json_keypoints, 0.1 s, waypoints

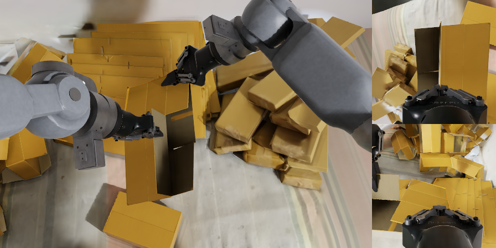R 547 167 311, -14 68 -72, 91 37 18, 0. L 411 137 319, 35 -39 -85, -18 87 -47, 2. Camera 101 6 995, 46 11 -88, 23 -97 0
{"right": {"points": [563.4, 84.8, 396.4, 538.0, 163.2, 308.7, 556.2, 170.6, 312.3]}, "left": {"points": [369.8, 183.6, 421.9, 409.5, 146.6, 314.3, 413.5, 127.8, 324.5]}}

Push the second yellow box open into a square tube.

{"right": {"points": [562.5, 66.6, 368.5, 537.7, 144.8, 280.3, 555.9, 152.1, 284.0]}, "left": {"points": [369.2, 183.6, 421.5, 409.3, 145.8, 314.4, 413.0, 128.5, 323.8]}}
